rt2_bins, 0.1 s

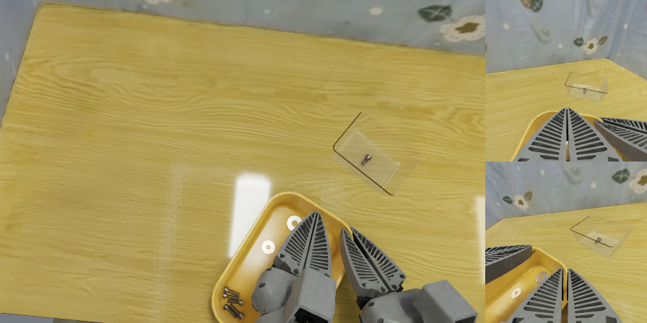R 376 -127 59, 81 22 -54, 11 -97 -23, 7. L 401 -59 102, 77 -39 -50, -45 -89 0, 0. Camera 341 87 655, 28 -7 -96, -5 -100 6

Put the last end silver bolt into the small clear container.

0 128 128 128 128 128 128 251 133 122 127 129 128 124 255
